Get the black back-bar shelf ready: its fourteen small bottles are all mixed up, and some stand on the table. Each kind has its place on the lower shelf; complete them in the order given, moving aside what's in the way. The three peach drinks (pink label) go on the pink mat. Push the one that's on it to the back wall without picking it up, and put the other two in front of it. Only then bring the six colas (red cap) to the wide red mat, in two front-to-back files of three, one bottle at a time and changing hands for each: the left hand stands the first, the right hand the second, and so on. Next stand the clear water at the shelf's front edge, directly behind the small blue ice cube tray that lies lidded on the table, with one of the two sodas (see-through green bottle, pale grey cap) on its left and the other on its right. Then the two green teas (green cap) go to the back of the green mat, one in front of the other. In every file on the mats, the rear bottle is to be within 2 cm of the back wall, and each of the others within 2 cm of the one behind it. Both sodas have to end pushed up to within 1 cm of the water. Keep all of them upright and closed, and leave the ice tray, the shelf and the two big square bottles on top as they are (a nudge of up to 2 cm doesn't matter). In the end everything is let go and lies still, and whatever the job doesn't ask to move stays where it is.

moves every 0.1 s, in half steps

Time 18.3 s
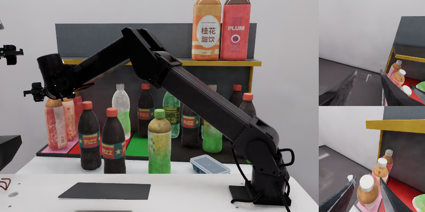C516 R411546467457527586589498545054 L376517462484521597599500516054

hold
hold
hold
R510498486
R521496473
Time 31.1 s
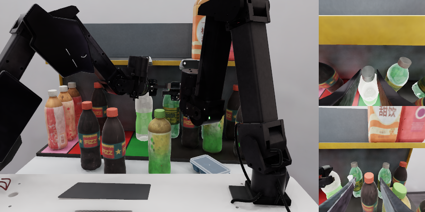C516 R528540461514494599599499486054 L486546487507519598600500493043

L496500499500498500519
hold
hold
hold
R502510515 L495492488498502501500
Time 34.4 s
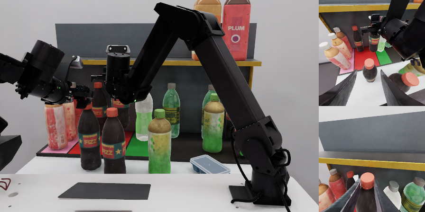C516 R467531478493493599600500508029 L446545429528544585595500469054

R466490592511502512490
R474494580509506511490
R475490570511506512490
R474482544512504514490
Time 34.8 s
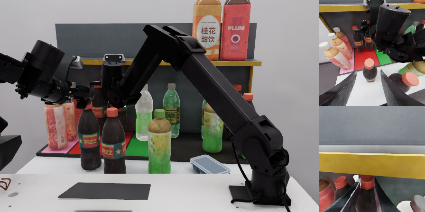C516 R462539494498493600600500502029 L446545429528544585595500469054

R481476530512502514490
R492476514511502512490
R496476505513500512490
R500484500508500509490
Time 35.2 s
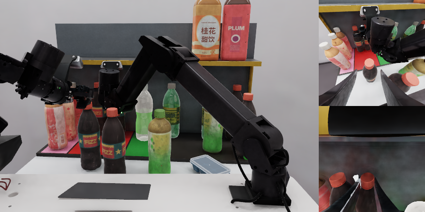C516 R460545497499494600600499501029 L446545429528544585595500469054

R500488500505500506490
R502486501503500503527
R502496501500500500527
R502496501500500500520
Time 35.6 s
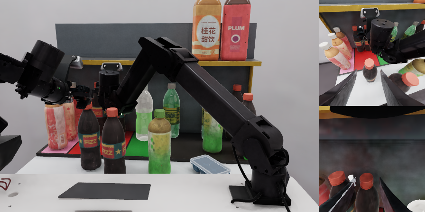C516 R461546497499494600600499501053 L446545429528544585595500469054

hold
R500494500
R500494500
R500494500
R500496500
R500494500
R500494500
R500496500
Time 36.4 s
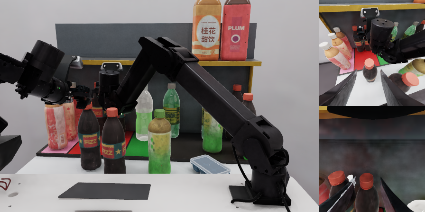C516 R461546497499494600600498501054 L446545429528544585595500469054

hold
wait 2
R505496491499498502500
R508492481498496501500
R511484470498492501500 L507512519
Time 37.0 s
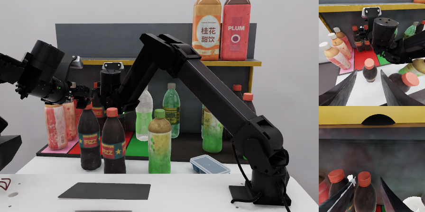C516 R463545495498496600600498502054 L446545430528544585595500469054

R513478464498490501500 L512524537
R526472447495488503500 L516524543502502499490
R541466435493486502500 L517516539505502497490
R567464431491488503500 L513506525505502497462
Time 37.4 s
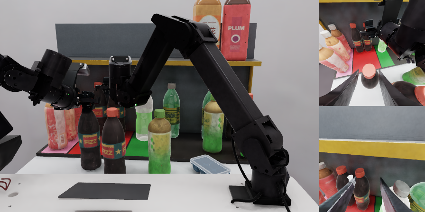C516 R470540484491501600600497509054 L448550436527545585595500470038

R586470430489490503500 L507498512502502499467
R609484437489494501500 L503496503502502501481
R622494441490494499500 L502498501500500500484
R630502445490496499500 L505484506506500495484
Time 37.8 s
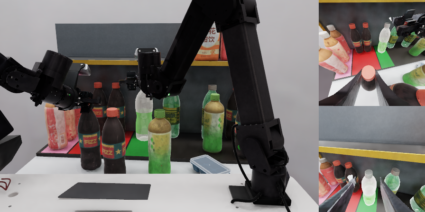C516 R493535471488508599599498512054 L448551437528544585595500469028

R631504448489496501500 L508470509509498492484
R629508447488496498500 L511444512510498488490
R629510447488496498500 L510420514513496485490
R627512447488496498500 L504412543515496486490
